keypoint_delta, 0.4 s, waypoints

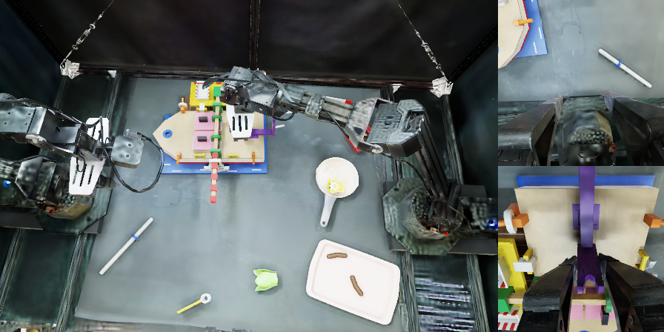R -21 790 406, 4 100 3, 3 2 -100, 22. L -282 663 234, 17 99 -1, -6 0 -100, 45. Camera 899, 0 94 35, 100 0 0

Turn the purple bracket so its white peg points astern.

R498509501501501489500501511 L501499499498501497498501506
